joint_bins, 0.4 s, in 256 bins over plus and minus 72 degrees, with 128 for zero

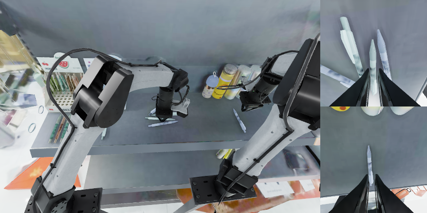R joints -35 103 70 -50 0 -33, 285 -449 60, 11 -7 -99, -3 -100 7, 15. L joints -49 136 109 -64 -1 49, 300 -85 9, 0 3 -100, -99 14 1, 19. Camera -84 -1 565, 62 -11 -77, -11 -99 5

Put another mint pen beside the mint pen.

128 128 128 128 128 128 38 128 128 128 128 128 127 0
